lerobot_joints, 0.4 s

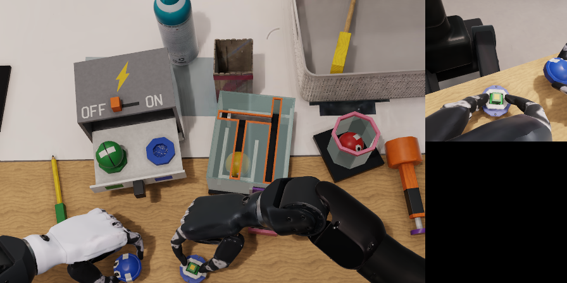R joints -50 -16 49 19 -13 -20 42, 325 84 40, -65 30 -69, 36 93 7, 21, tips -16 96 167, -16 142 177, -33 104 137, -39 104 115, -53 104 115. L joints -20 47 -20 -15 14 -7 -49, 320 191 52, -53 -47 -70, 68 -73 -3, 42, tips 42 103 149, 42 169 146, 50 117 106, 63 116 91, 86 113 82. Camera 192 -1 876, 38 6 -92, 2 -100 -6
{"right_j1.pos": -49.9, "right_j2.pos": -15.6, "right_j3.pos": 49.2, "right_j4.pos": 18.8, "right_j5.pos": -12.8, "right_j6.pos": -19.6, "right_j7.pos": 41.7, "right_grip.pos": 32, "right_thumb_x.pos": -16.2, "right_thumb_y.pos": 96.1, "right_thumb_z.pos": 166.7, "right_index_x.pos": -15.6, "right_index_y.pos": 142.3, "right_index_z.pos": 177.0, "right_middle_x.pos": -33.4, "right_middle_y.pos": 104.3, "right_middle_z.pos": 136.7, "right_ring_x.pos": -38.9, "right_ring_y.pos": 104.0, "right_ring_z.pos": 115.1, "right_little_x.pos": -53.4, "right_little_y.pos": 104.1, "right_little_z.pos": 114.7, "left_j1.pos": -19.5, "left_j2.pos": 47.5, "left_j3.pos": -20.3, "left_j4.pos": -14.6, "left_j5.pos": 14.3, "left_j6.pos": -7.4, "left_j7.pos": -49.1, "left_grip.pos": 71, "left_thumb_x.pos": 41.7, "left_thumb_y.pos": 102.7, "left_thumb_z.pos": 149.2, "left_index_x.pos": 42.0, "left_index_y.pos": 169.0, "left_index_z.pos": 145.9, "left_middle_x.pos": 50.0, "left_middle_y.pos": 116.7, "left_middle_z.pos": 106.5, "left_ring_x.pos": 62.7, "left_ring_y.pos": 115.9, "left_ring_z.pos": 91.4, "left_little_x.pos": 85.6, "left_little_y.pos": 113.5, "left_little_z.pos": 82.0}

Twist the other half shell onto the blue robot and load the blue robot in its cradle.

{"right_j1.pos": -51.7, "right_j2.pos": -18.3, "right_j3.pos": 49.1, "right_j4.pos": 13.3, "right_j5.pos": -17.5, "right_j6.pos": -24.2, "right_j7.pos": 37.9, "right_grip.pos": 84, "right_thumb_x.pos": -16.9, "right_thumb_y.pos": 87.8, "right_thumb_z.pos": 168.9, "right_index_x.pos": -16.1, "right_index_y.pos": 155.7, "right_index_z.pos": 177.9, "right_middle_x.pos": -33.4, "right_middle_y.pos": 104.3, "right_middle_z.pos": 136.7, "right_ring_x.pos": -38.9, "right_ring_y.pos": 104.0, "right_ring_z.pos": 115.1, "right_little_x.pos": -53.4, "right_little_y.pos": 104.1, "right_little_z.pos": 114.7, "left_j1.pos": -19.7, "left_j2.pos": 47.5, "left_j3.pos": -20.3, "left_j4.pos": -14.6, "left_j5.pos": 14.2, "left_j6.pos": -7.7, "left_j7.pos": -49.1, "left_grip.pos": 46, "left_thumb_x.pos": 41.7, "left_thumb_y.pos": 102.4, "left_thumb_z.pos": 149.3, "left_index_x.pos": 42.0, "left_index_y.pos": 168.8, "left_index_z.pos": 145.9, "left_middle_x.pos": 50.1, "left_middle_y.pos": 116.7, "left_middle_z.pos": 106.6, "left_ring_x.pos": 62.7, "left_ring_y.pos": 115.9, "left_ring_z.pos": 91.3, "left_little_x.pos": 85.6, "left_little_y.pos": 113.5, "left_little_z.pos": 82.0}
